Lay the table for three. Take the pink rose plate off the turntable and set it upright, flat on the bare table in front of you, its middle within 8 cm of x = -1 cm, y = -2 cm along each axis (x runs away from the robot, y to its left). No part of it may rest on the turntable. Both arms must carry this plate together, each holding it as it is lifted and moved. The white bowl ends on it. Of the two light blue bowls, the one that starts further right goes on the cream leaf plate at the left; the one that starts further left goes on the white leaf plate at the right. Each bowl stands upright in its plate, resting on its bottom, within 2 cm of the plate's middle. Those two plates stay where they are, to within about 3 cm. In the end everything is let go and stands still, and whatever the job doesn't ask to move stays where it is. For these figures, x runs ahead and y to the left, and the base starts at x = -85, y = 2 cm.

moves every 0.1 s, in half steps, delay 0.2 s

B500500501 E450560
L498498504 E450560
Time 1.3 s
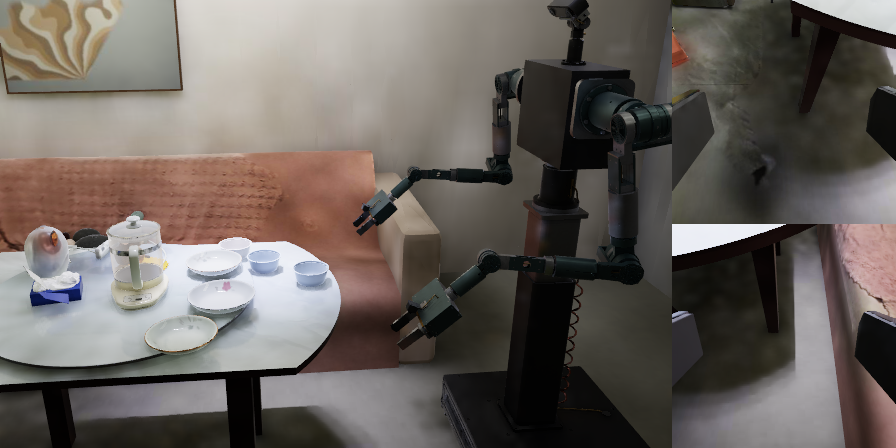C519 R519698792427568491488500599080e656652813 L538694591424565493491501600080e678652599 E499544

L498496504 E482522
L498496502
hold
R513492519498498498491
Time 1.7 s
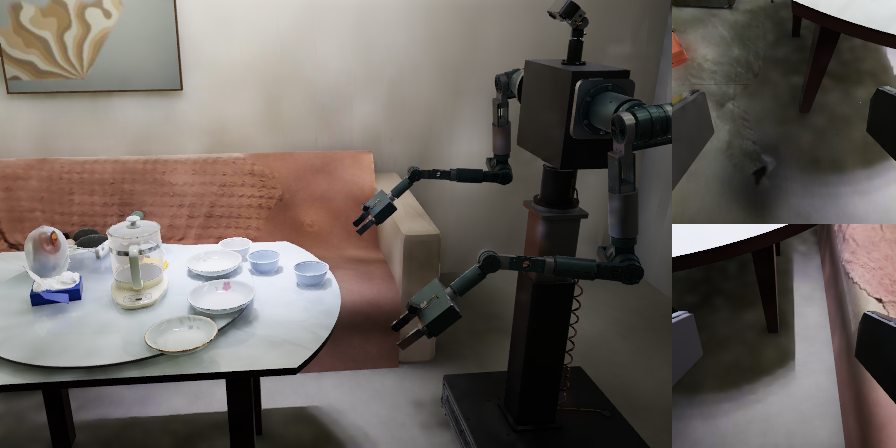C519 R519698793427568491488500599080e657652815 L538694591424565493491501600080e678652599 E490555

R529486540494496496491
R548480569487490491463
R564476592481482483465
R566476604481480481487
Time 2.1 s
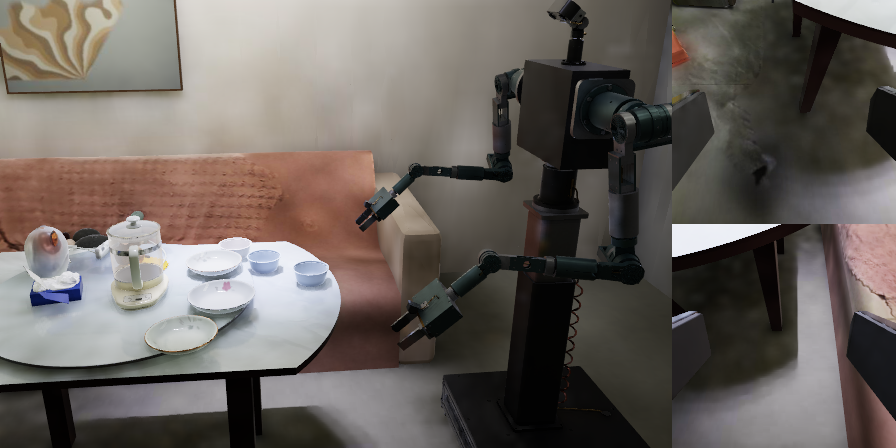C519 R523696797429569485485506599060e659649822 L538694590424565493491501600080e679652599 E490555

R566474602479482483500
R553480583487488489500
R540488562496494492500
R520494529
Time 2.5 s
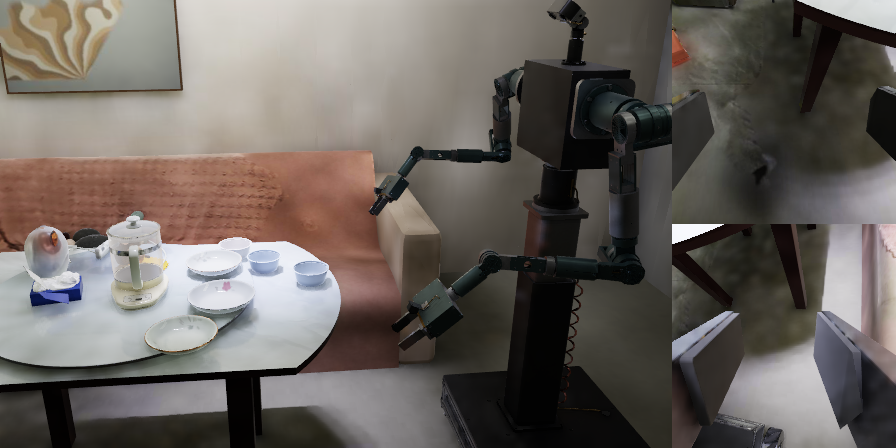C519 R536690817441573465474523594036e664639849 L538694590424565493491501600080e679652599 E490555

R504500508
hold
hold
hold
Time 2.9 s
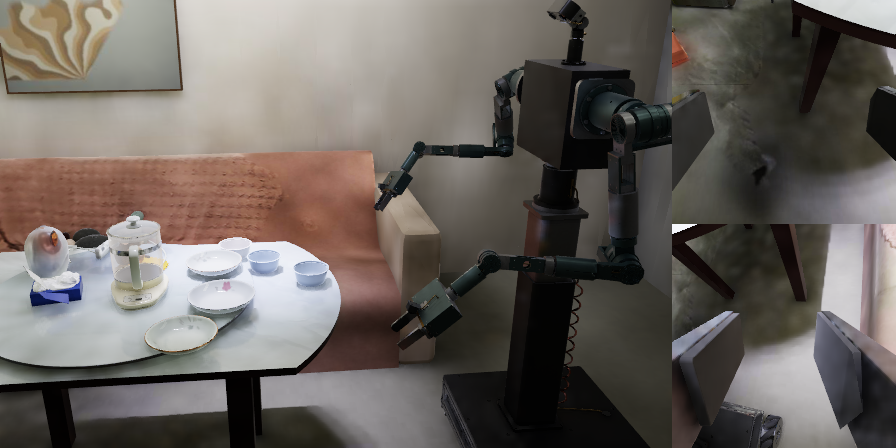C519 R540689823444574463473525593036e666636853 L538694590424565493491501600080e678652598 E490555

B505502500
B509505500
B514507500
B516508500
B517509500
B517509500
B517509500
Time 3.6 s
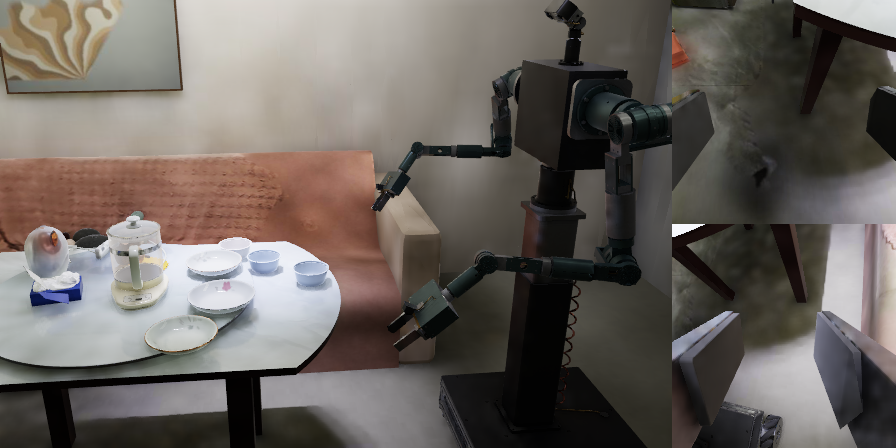C519 R538689821444574463473525593036e664636852 L535694589424565493491501600080e676652597 E490555

B518509500
B518509500
B518509500
B518509500
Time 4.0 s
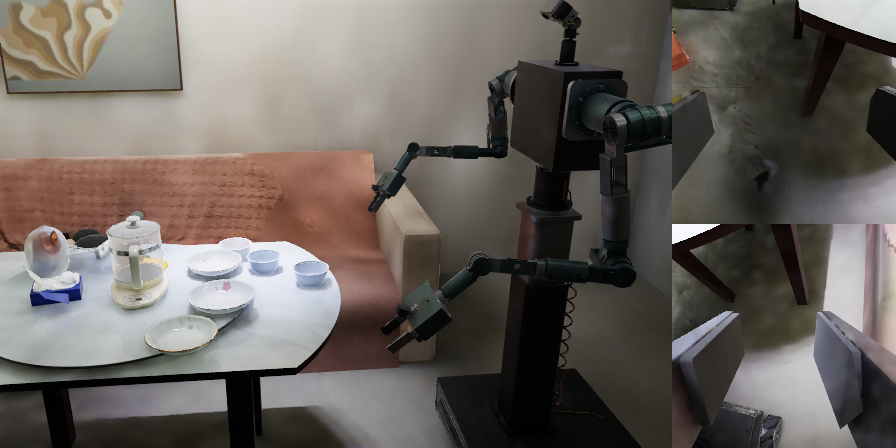C519 R533689819444574463473525593036e660636849 L531694586424565493491501600080e671652594 E490555

B517509500
B517509500
B517509500
B517508500
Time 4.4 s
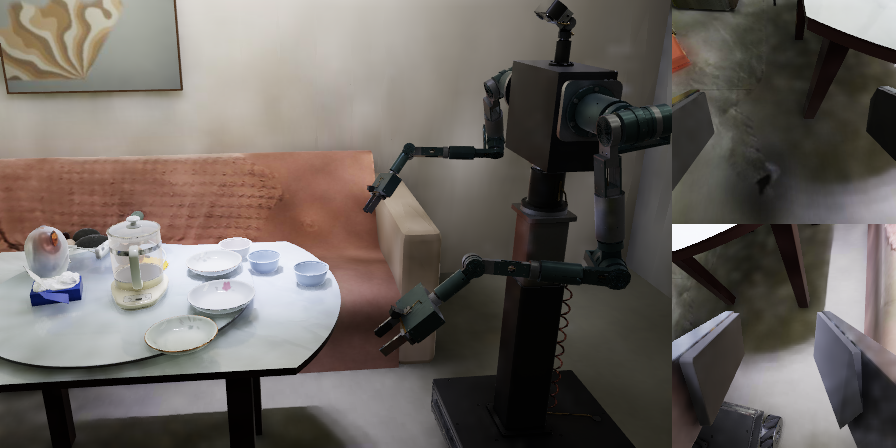C519 R529689816444574463473525593036e655636846 L526694583424565493491501600080e667652591 E490555

B518508500
B518508500
B518509500
B517509500
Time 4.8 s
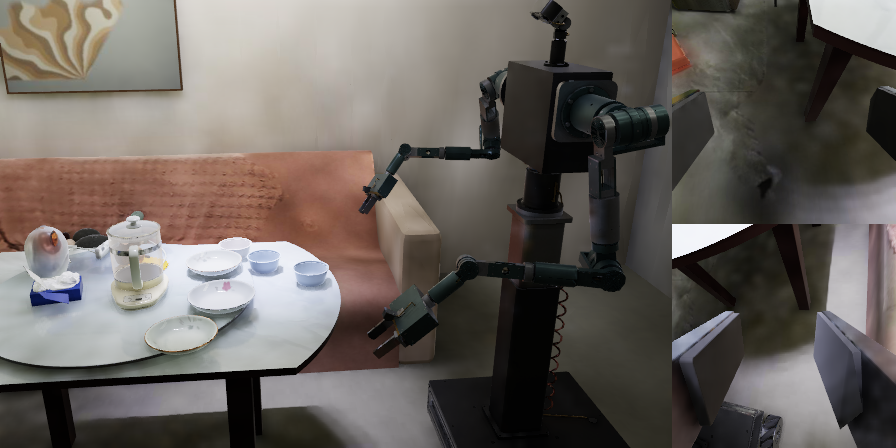C519 R525689813444574463473525593036e651636844 L522694581424565493491501600080e663652589 E490555

B517509500
B517509500
B517509500
B518509500
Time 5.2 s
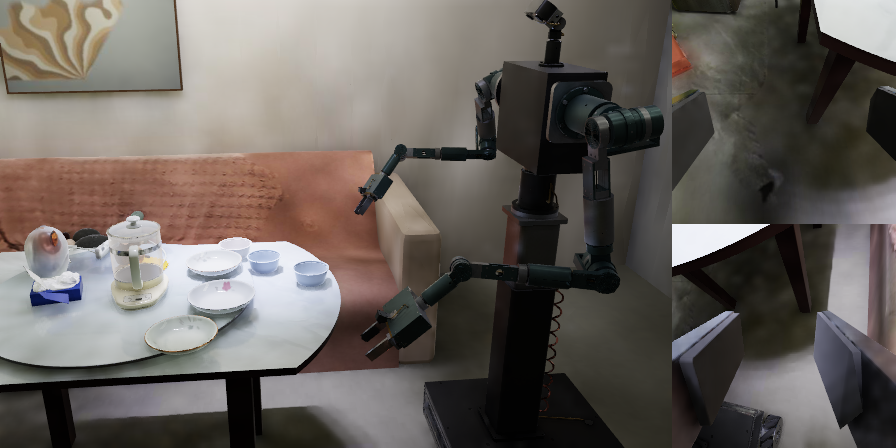C519 R520689811444574463473525593036e647636841 L518694578424565493491501600080e658652586 E490555

B518509500
B518509500
B517509500
B517509500
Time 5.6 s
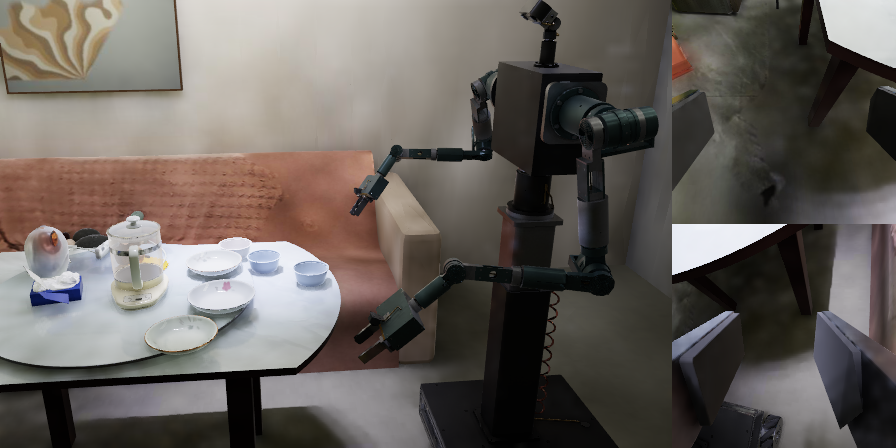C519 R516689808444574463473525593036e642636838 L513694575424565493491501600080e654652583 E490555

B517509500
B517509500
B518509500
B518509500
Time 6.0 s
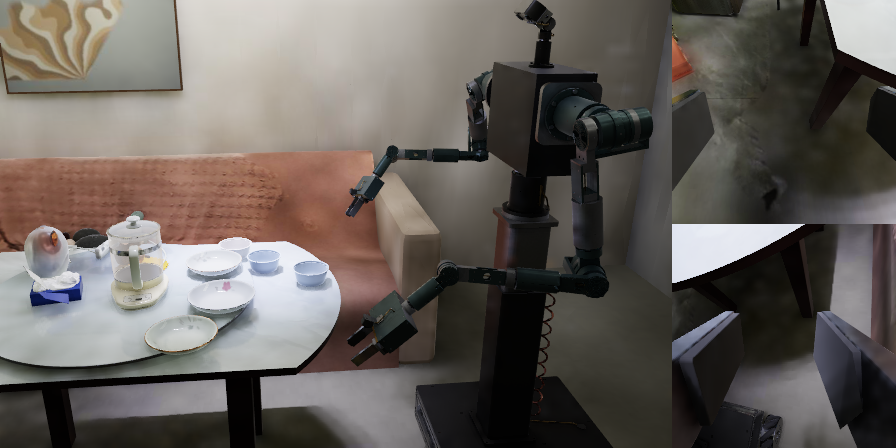C519 R512689805444574463473525593036e638636836 L509694573424565493491501600080e650652581 E490555

B518509500
B517509500
B517508500
B517508500
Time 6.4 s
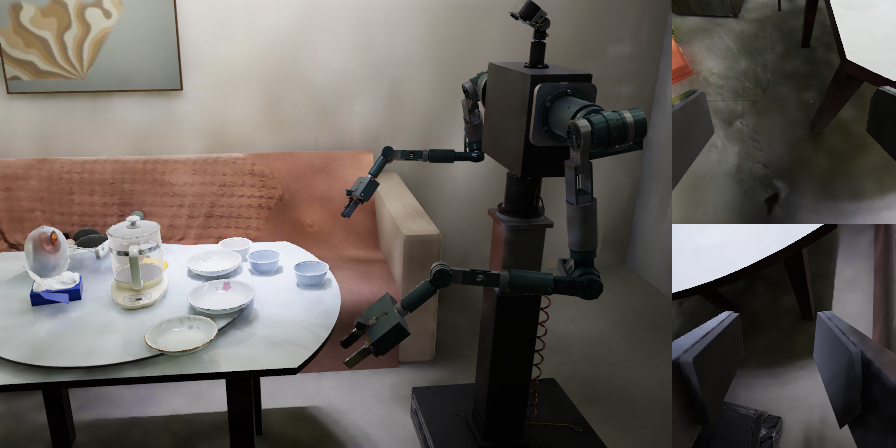C519 R507689803444574463473525593036e634636833 L505694570424565493491501600080e645652578 E490555

B517508500
B518509500
B518509500
B518509500
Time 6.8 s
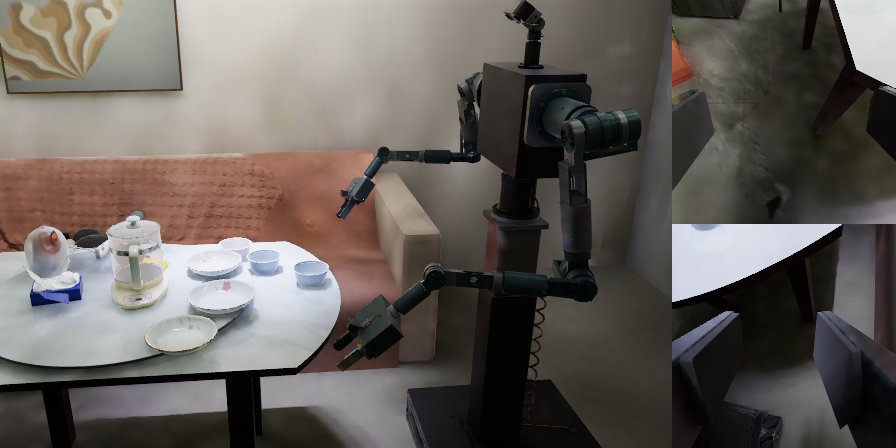C519 R503689800444574463473525593036e629636830 L501694567424565493491501600080e641652576 E490555

B517509500
B517509500
B517509500
B517509500
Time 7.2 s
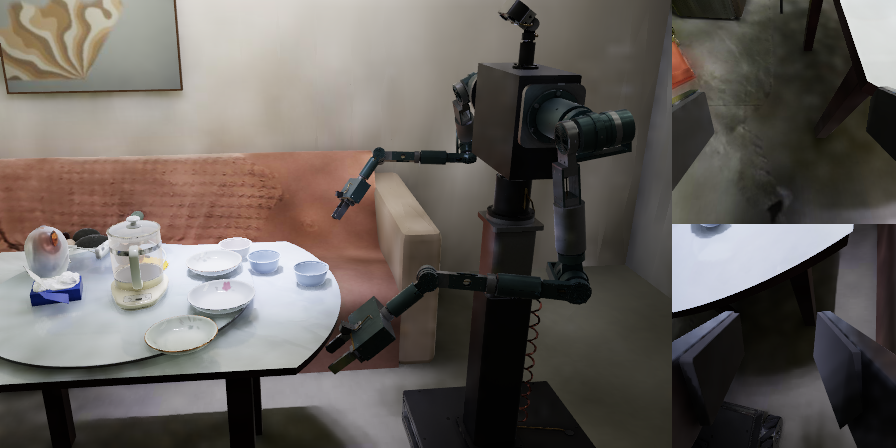C519 R499689797444574463473525593036e625636828 L496694565424565493491501600080e637652573 E490555

B518509500
B518509500
B518509500
B517509500
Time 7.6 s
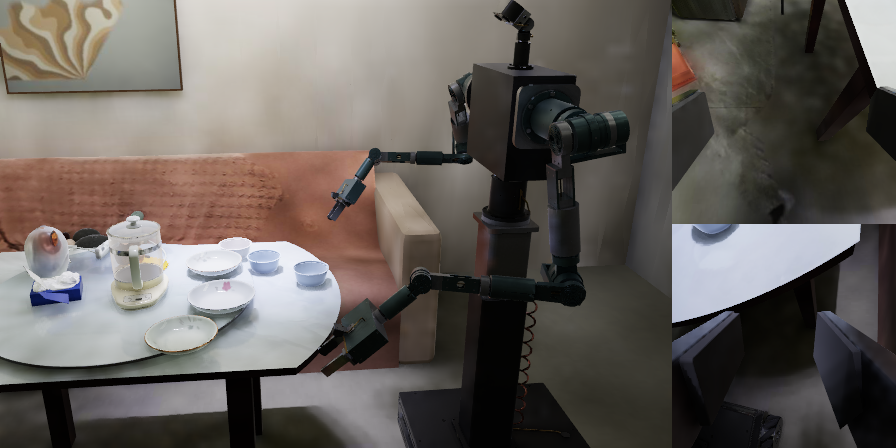C519 R494689794444574463473525593036e620636825 L491694561424565493491501600080e632652570 E490555

B517509500
B517509500
B517509500
B518509500
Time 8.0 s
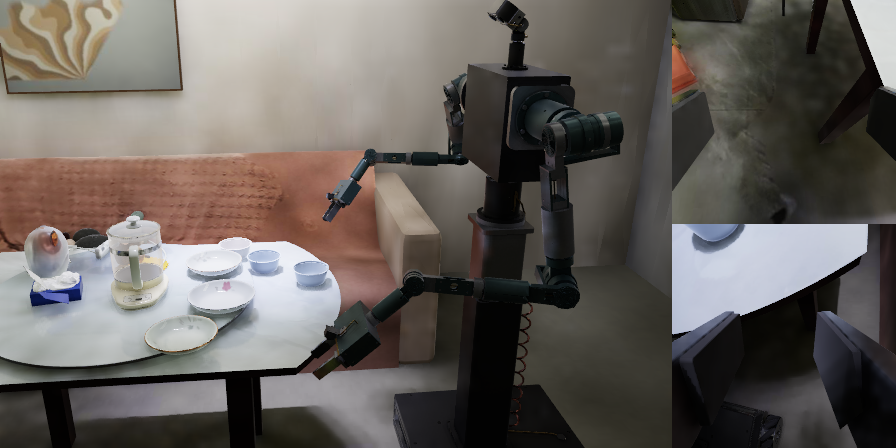C519 R490689792444574463473525593036e616636822 L488694559424565493491501600080e628652567 E490555

B518508500
B518508500
B517508500
B517509500
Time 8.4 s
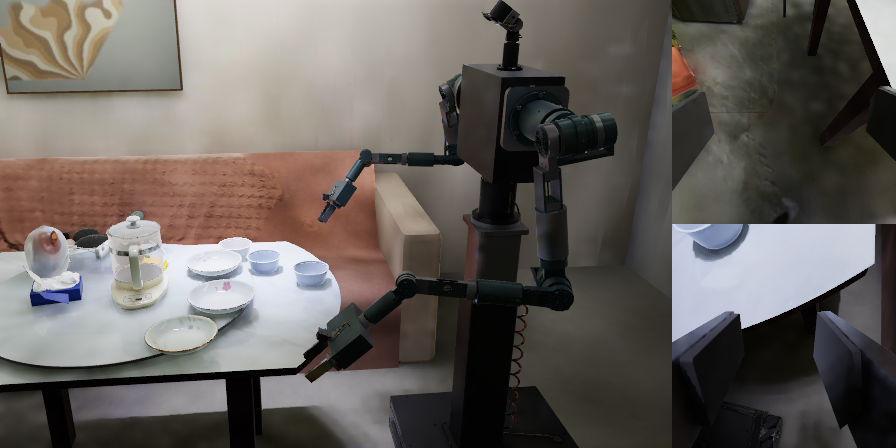C519 R485689789444574463473525593036e611636819 L483694556424565493491501600080e623652564 E490555

B517509500
B517509500
B518509500
B518509500
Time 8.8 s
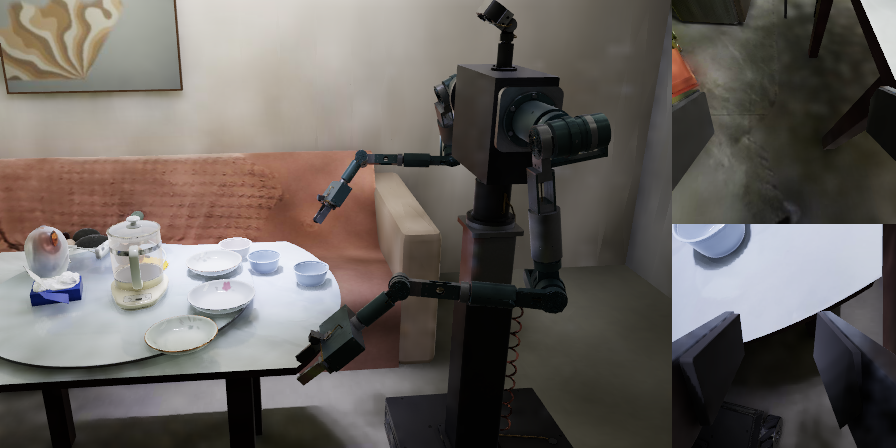C519 R482689787444574463473525593036e608636817 L479694554424565493491501600080e620652562 E490555

B518509500
B518509500
B517509500
B517509500
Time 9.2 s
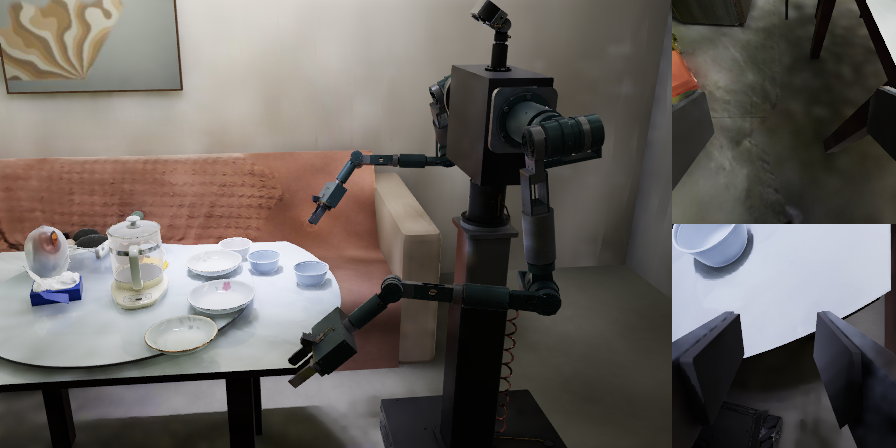C519 R477689784444574463473525593036e603636814 L475694551424565493491501600080e615652559 E490555

B517509500
B517509500
B517509500
B517509500
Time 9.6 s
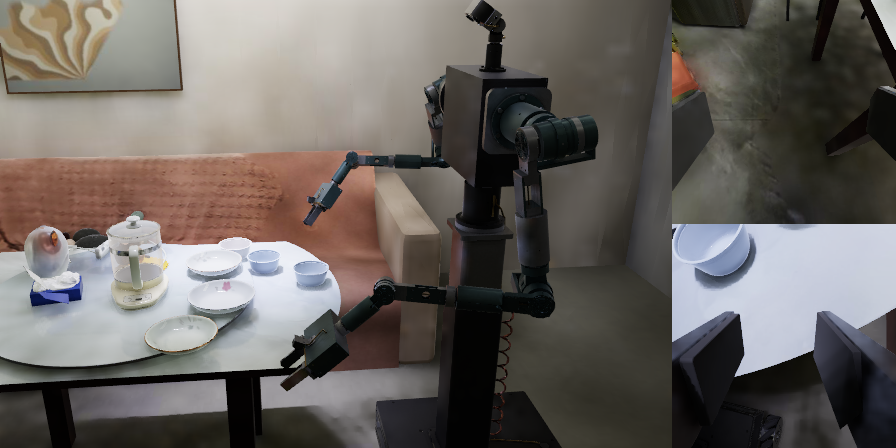C519 R473689781444574463473525593036e599636812 L470694548424565493491501600080e611652557 E490555

B518509500
B518509500
B518509500
B518509500
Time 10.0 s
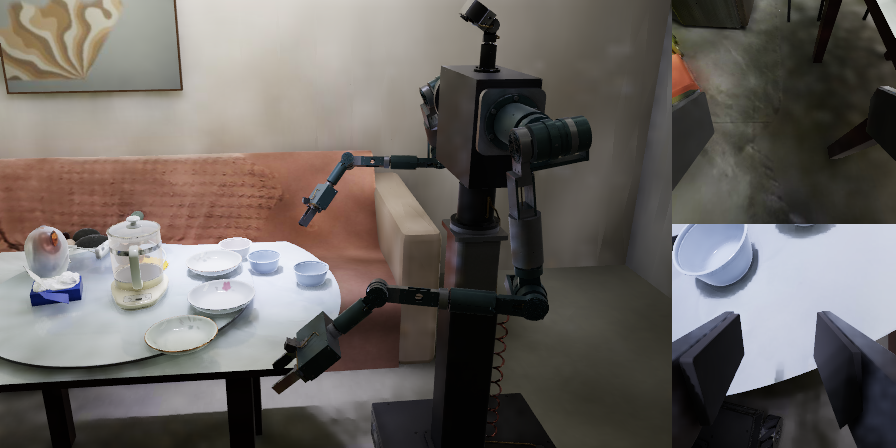C519 R469689778444574463473525593036e595636809 L466694546424565493491501600080e607652554 E490555

B517508500
B517508500
B517508500
B517509500
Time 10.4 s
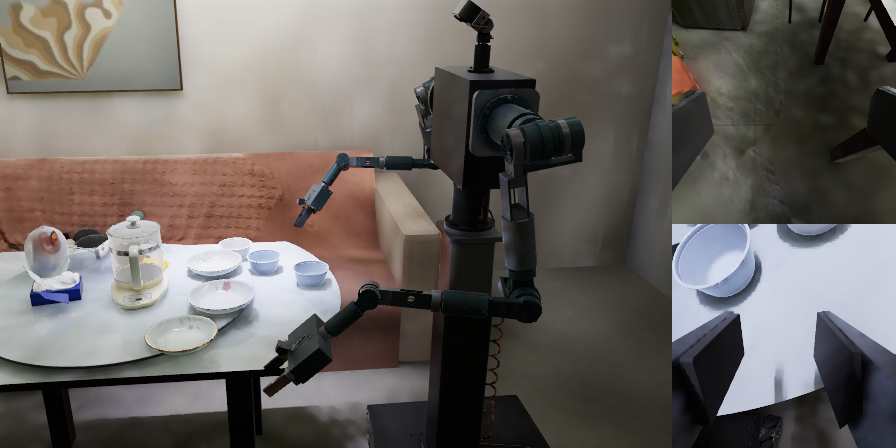C519 R464689776444574463473525593036e590636806 L462694543424565493491501600080e602652551 E490555

B517509500
B518509500
B518509500
B518509500
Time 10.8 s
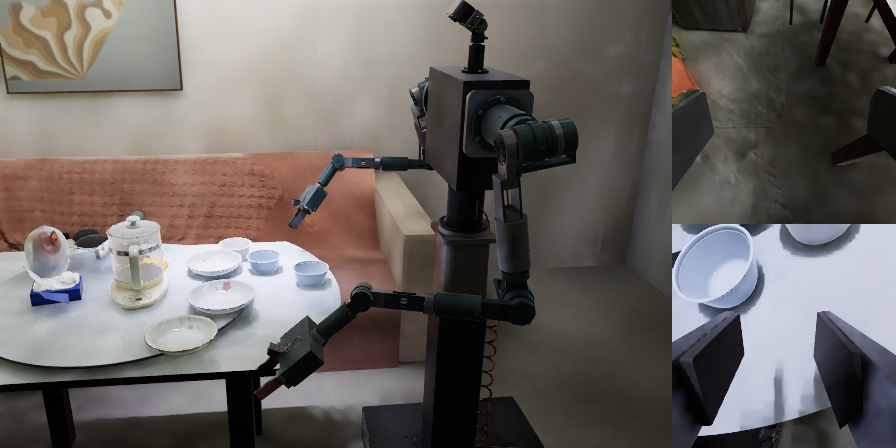C519 R460689773444574463473525593036e586636804 L457694540424565493491501600080e598652549 E490555

B518509500
B517509500
B517509500
B517509500
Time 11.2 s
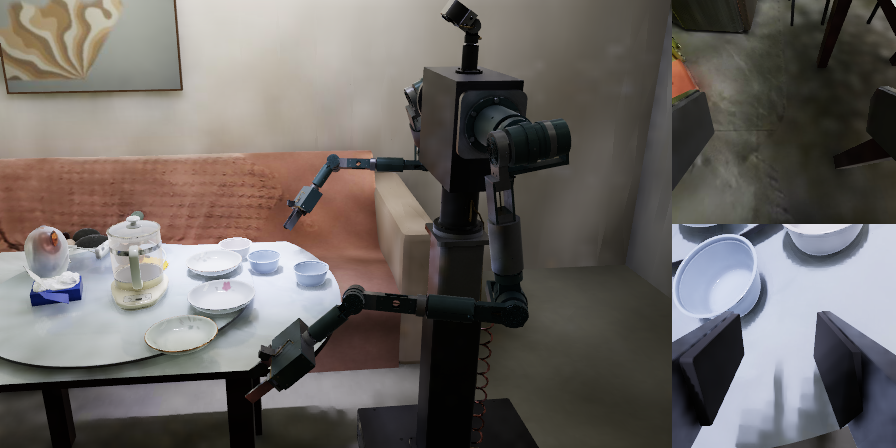C519 R455689770444574463473525593036e581636800 L452694537424565493491501600080e593652546 E490555

B517509500
B517509500
B518509500
B518509500
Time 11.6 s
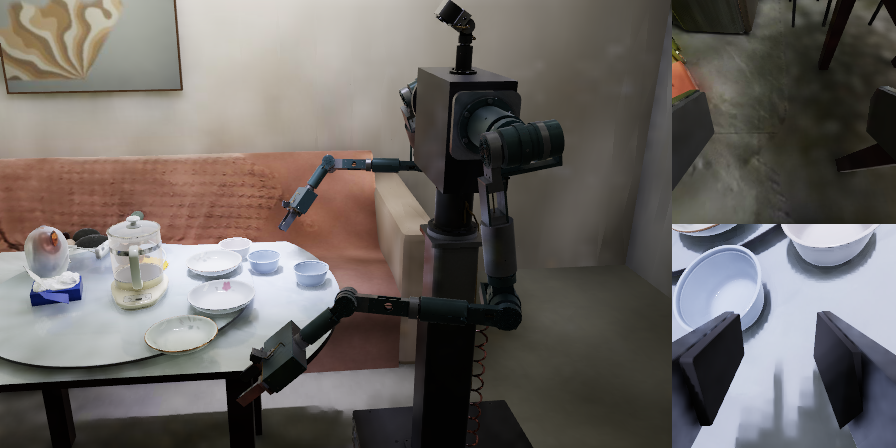C519 R451689768444574463473525593036e577636798 L449694535424565493491501600080e589652543 E490555

B518509500
B517509500
B517508500
B517508500
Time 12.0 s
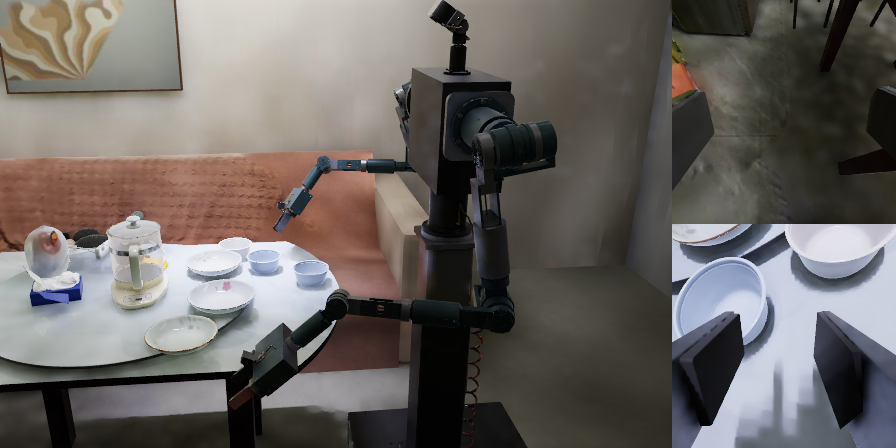C519 R446689765444574463473525593036e573636795 L444694532424565493491501600080e584652540 E490555

B517508500
B518509500
B518509500
B518509500
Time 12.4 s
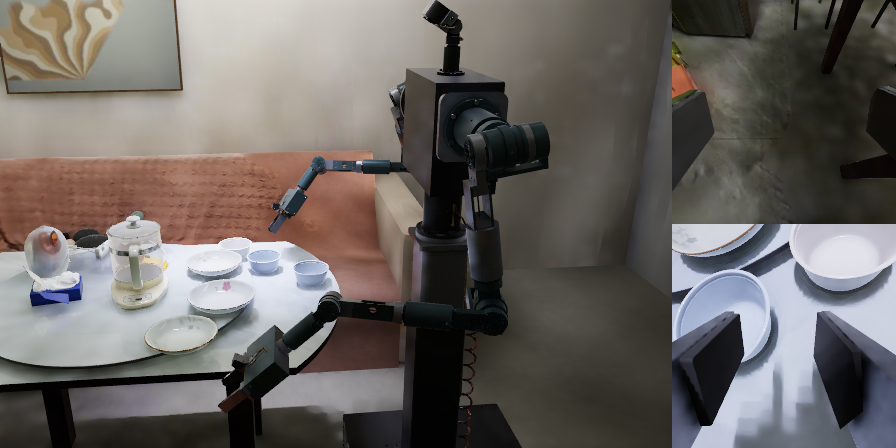C519 R443689762444574463473525593036e569636793 L440694530424565493491501600080e581652538 E490555

B517509500
B517509500
B517509500
B517509500
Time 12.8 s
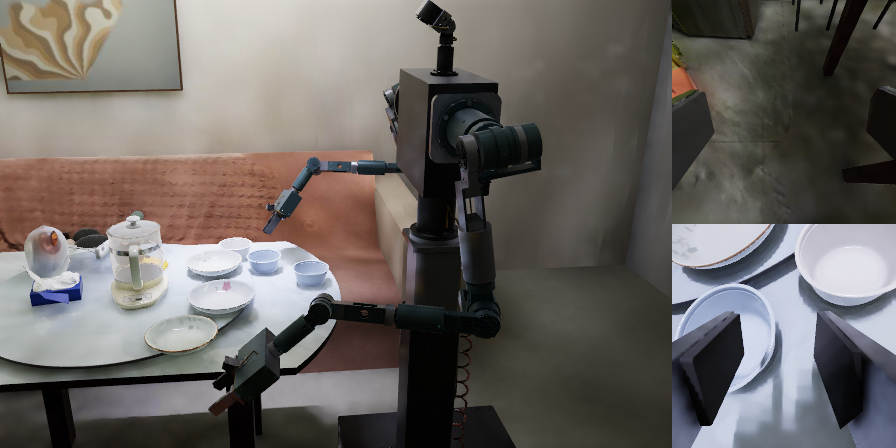C519 R438689760444574463473525593036e564636790 L436694527424565493491501600080e576652535 E490555

B513507500
B509504500
B505502500
hold
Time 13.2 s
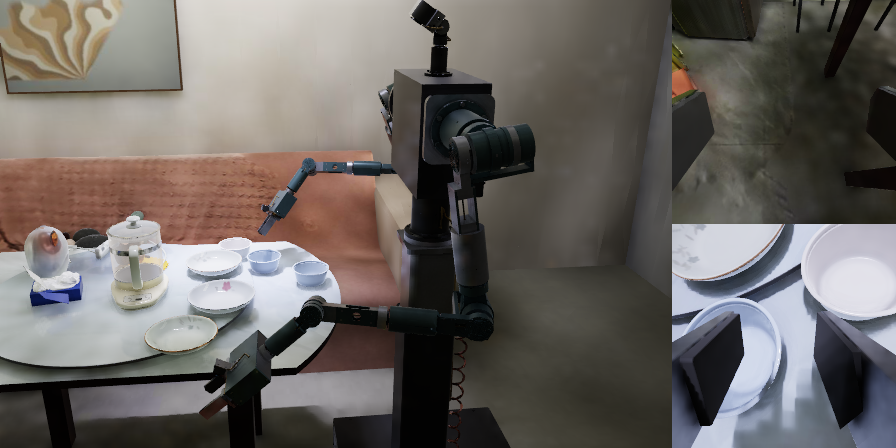C519 R434689757444574463473525593036e561636788 L432694524424565493491501600080e573652533 E490555

hold
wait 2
R498516494
R495532486500502502500
R497552478
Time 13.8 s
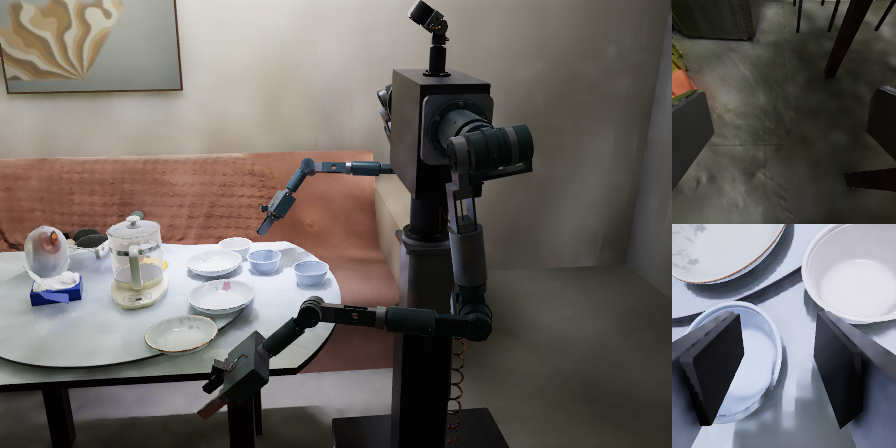C519 R434690756444574463473525593036e560637786 L431694524424565493491501600080e572652532 E490555

R498568472
R499556478
R501538486
R502526492
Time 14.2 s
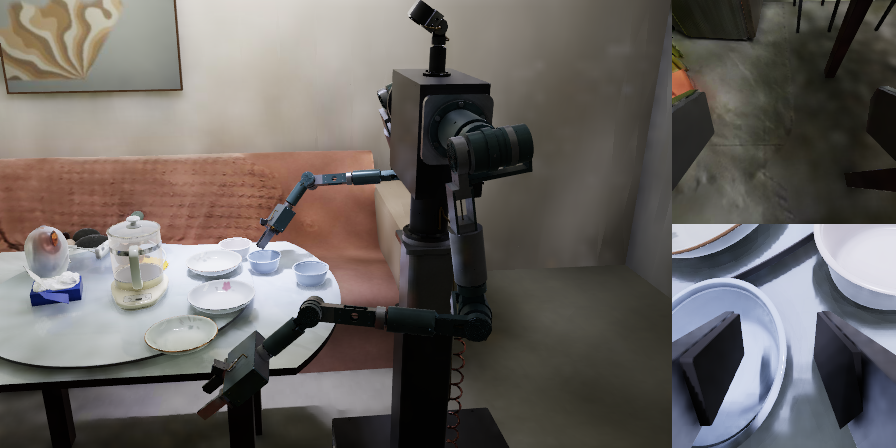C519 R433701752443574464473525593036e560639782 L431694524424565493491501600080e572652532 E490555

R502522494
R500512496498500500464
R500502498498500500464
R500500500500500500486
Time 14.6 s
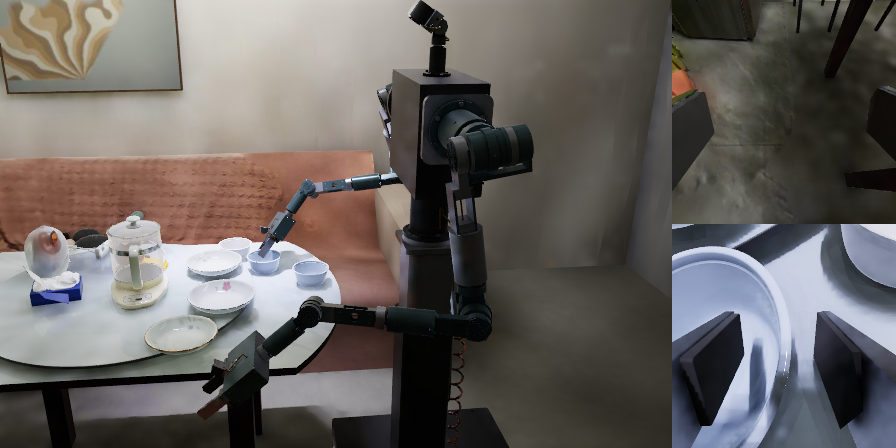C519 R433707751443574464473525593025e559641779 L431694524424565493491501600080e572652532 E490555

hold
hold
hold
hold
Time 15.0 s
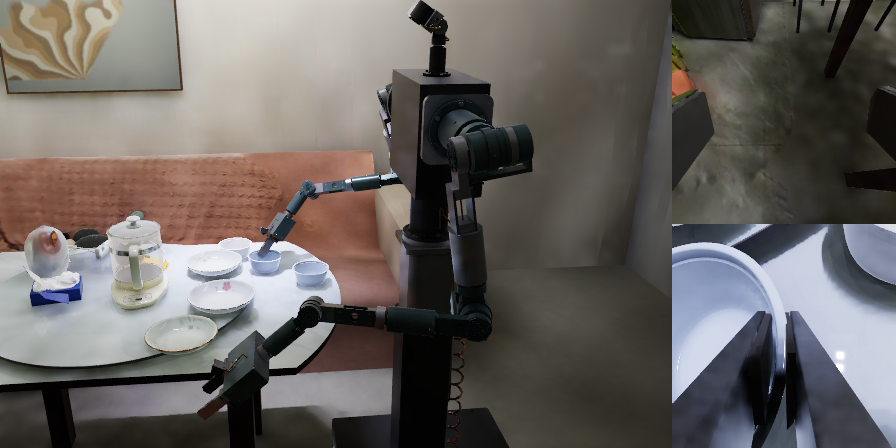C519 R433707751443574463473526593006e559641779 L431694524424565493491501600080e572652532 E490555

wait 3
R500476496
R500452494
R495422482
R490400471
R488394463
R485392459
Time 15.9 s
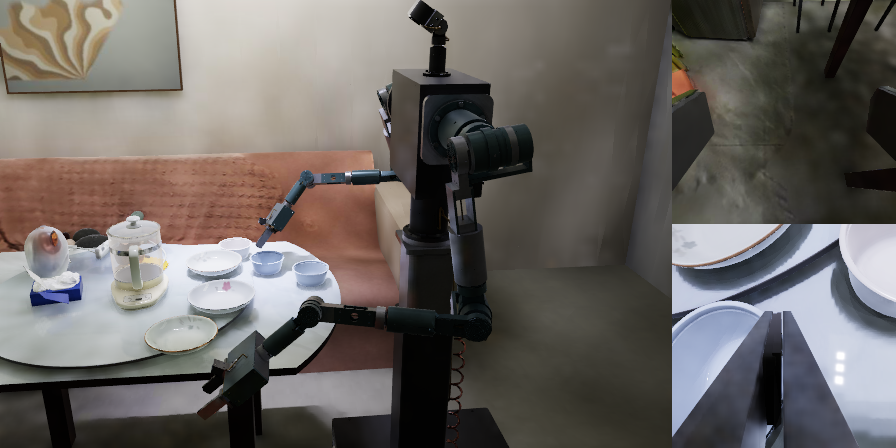C519 R433695747444574463473526593000e558640781 L431694524424565493491501600080e572652532 E490555

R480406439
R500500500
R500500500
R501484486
